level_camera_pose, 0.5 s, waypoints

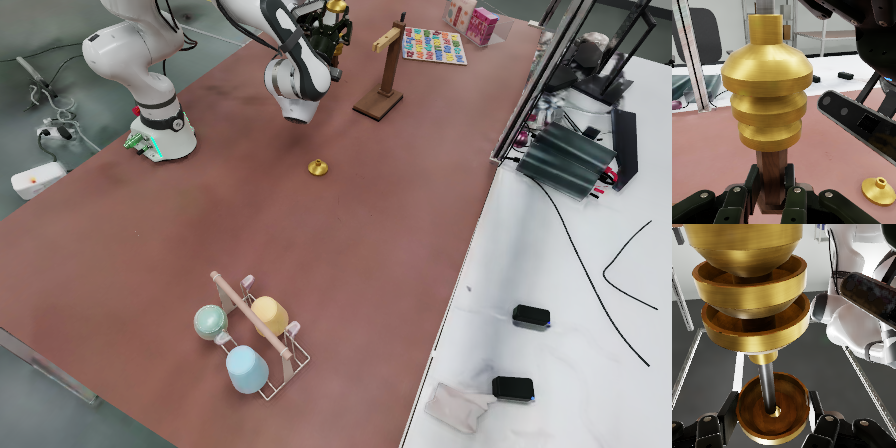R 34 463 1114, 29 -51 81, -94 0 33, 61. L 32 638 1124, 67 33 -67, -71 -1 -71, 25. Camera 859, 6 80 59, 100 -7 0
R509616528529449581406500533061 L508660531567533433429499429025

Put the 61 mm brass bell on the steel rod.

R509617529529450582406500533022 L508659531567533433430499429000
